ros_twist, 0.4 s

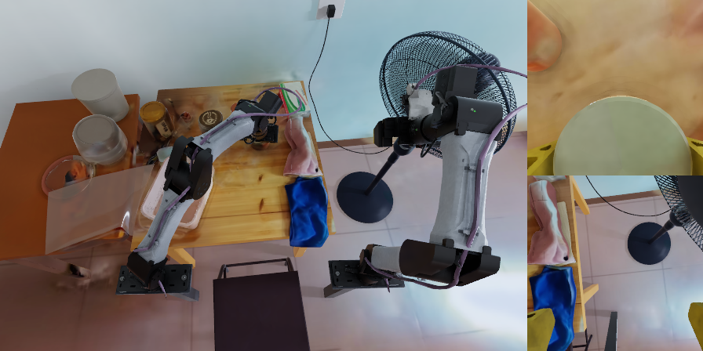R 276 -352 316, 47 1 -88, 1 -100 -1, 94. L 476 -5 50, 41 -3 -91, -9 -100 0, 74. Camera -132 -3 900, 47 -1 -89, -2 -100 0

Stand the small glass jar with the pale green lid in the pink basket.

right_twist: {linear: {x: 0.000, y: 0.000, z: 0.000}, angular: {x: 0.00, y: 0.00, z: 0.00}}
right_gripper: {position: 0.094}
left_twist: {linear: {x: -0.074, y: 0.087, z: 0.159}, angular: {x: -0.01, y: 0.04, z: 0.53}}
left_gripper: {position: 0.070}
